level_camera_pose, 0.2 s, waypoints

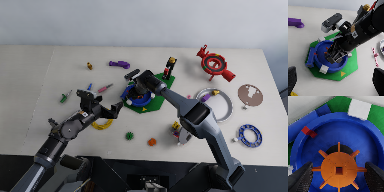R -27 814 398, -14 97 19, 83 1 55, 68. L -141 635 270, 48 54 69, 88 -30 -38, 100. Camera 871, 0 91 42, 100 0 0
R493703350486597519583501555068 L465659318548554569588470462100

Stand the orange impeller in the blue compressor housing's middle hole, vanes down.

R493704350486597519583501555057
